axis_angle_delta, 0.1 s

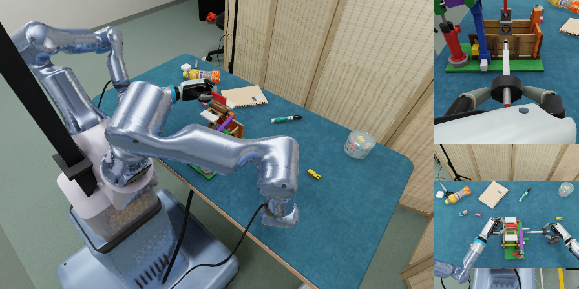R 404 -259 101, -3 90 -44, 100 3 0, 39, tips -6 67 134, -4 128 142, -12 86 85, -30 85 81, -49 91 78. L 396 -11 242, 4 -100 0, 100 4 0, 6, tips -8 79 131, -6 111 137, 5 86 86, 23 87 81, 41 93 79. Camera -130 -521 780, 49 47 -73, 68 -73 0

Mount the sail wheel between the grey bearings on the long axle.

right gripper: 0.0; thumb: 0.0 -0.1 0.0; index: 0.0 0.0 0.0; middle: 0.0 0.0 0.0
left position: -0.1 -0.2 -0.5; rotation: -0.99 0.11 0.12 0.9; gripper: 0.0; thumb: 0.0 0.0 0.0; ring: 0.0 0.0 0.0
